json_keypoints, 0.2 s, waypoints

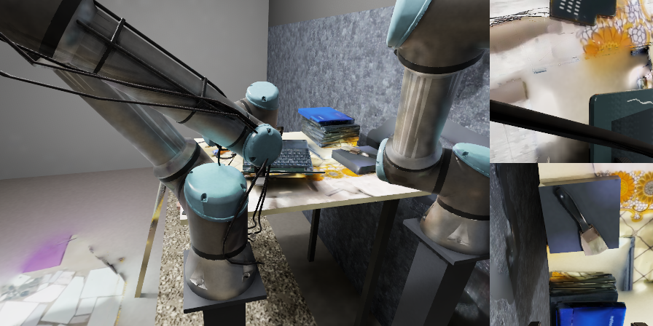R 377 -361 427, 50 0 -87, 1 100 1, 66. L 293 141 77, 44 -10 -89, 87 -20 45, 50. Camera -443 336 462, 89 -18 -41, -20 -98 0
{"right": {"points": [317.2, -360.8, 531.2, 376.6, -403.8, 426.9, 377.5, -318.0, 427.4]}, "left": {"points": [240.5, 153.6, 183.7, 323.6, 134.1, 92.3, 262.8, 148.4, 60.8]}}

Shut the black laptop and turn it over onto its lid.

{"right": {"points": [317.1, -360.8, 531.2, 376.5, -403.7, 427.0, 377.4, -318.1, 427.4]}, "left": {"points": [237.3, 154.5, 178.7, 320.9, 135.3, 87.6, 259.6, 149.7, 55.7]}}
